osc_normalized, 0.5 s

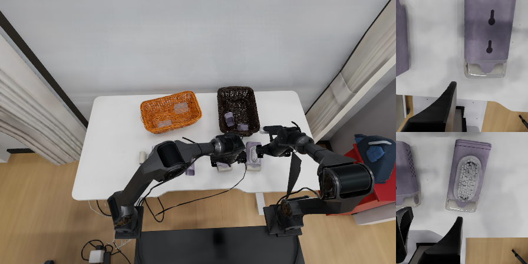R 234 -272 153, 13 0 -99, 4 -100 1, 83. L 220 -95 105, 9 -1 -100, 13 -99 2, 99. Camera -148 47 1014, 50 -2 -87, -1 -100 1

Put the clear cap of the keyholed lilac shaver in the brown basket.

[0.000, 0.000, 0.000, 0.000, 0.000, 0.000, -0.66, 0.019, 0.001, -0.332, 0.054, 0.030, 0.005, -1.00]
